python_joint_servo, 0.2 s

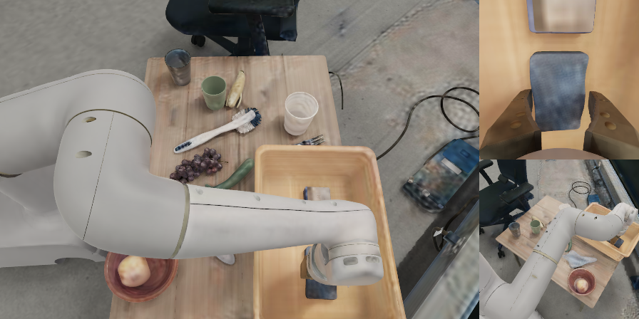R joints 5 73 -12 43 12 60 -85, 746 -327 27, 8 -3 -100, 99 -12 8, 89. Camera 549 -411 784, 3 45 -89, 100 -6 1
arm.servo_j([0.079, 1.282, -0.207, 0.750, 0.210, 1.044, -1.480])
arm.gripper.move(0.089)

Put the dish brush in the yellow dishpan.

arm.servo_j([0.084, 1.261, -0.210, 0.764, 0.208, 1.053, -1.476])
arm.gripper.move(0.090)
